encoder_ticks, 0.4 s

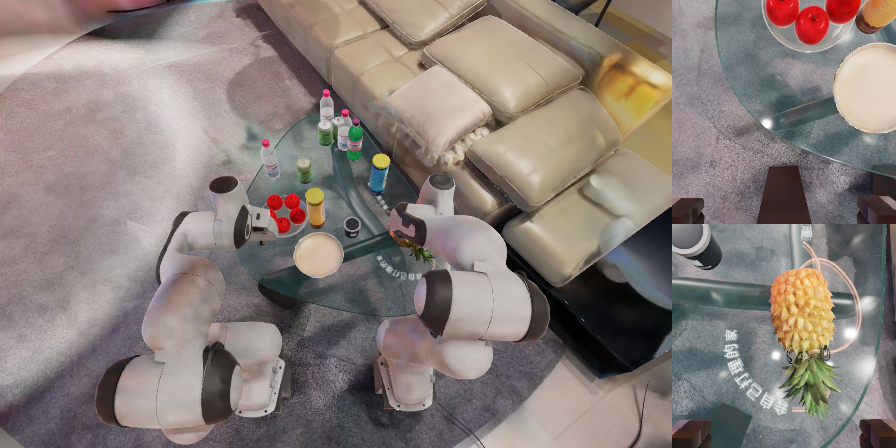R joints 0 -17 -11 -157 -5 141 13, 382 -317 227, 1 0 -100, 43 -91 1, 78. L joints 1 -38 -1 -160 0 120 46, 318 248 302, -5 1 -100, -2 -100 -1, 78. Camera -192 -14 1268, 51 -1 -86, -3 -100 0
2051,1855,1926,263,1995,3649,2199,78,2054,1619,2036,228,2046,3408,2569,78

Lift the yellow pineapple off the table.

2063,1967,1895,310,2012,3708,2065,78,2054,1619,2036,228,2046,3408,2569,78
